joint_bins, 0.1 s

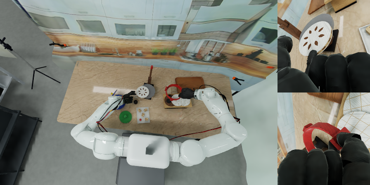R joints -8 -22 -14 -82 -92 -31 -43, 478 -297 187, 24 -7 -97, -33 -94 -2, 6, tips -19 -123 184, -5 -142 191, -24 -119 108, -11 -113 98, 0 -120 88. L joints 75 -40 -49 -101 -92 32 23, 466 118 145, 54 -84 11, 6 -9 -99, 39, tips -49 128 201, -39 171 197, -32 128 106, -16 126 95, -5 130 83. Camera -38 54 1332, 40 2 -92, 9 -100 1

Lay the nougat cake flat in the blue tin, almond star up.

128 128 128 128 128 128 128 0 128 128 128 128 128 128 128 128 128 128 128 128 128 128 128 127 126 130 135 134 126 117 109 128 128 128 128 128 128 128 128 128 128 128 128 128 128 128
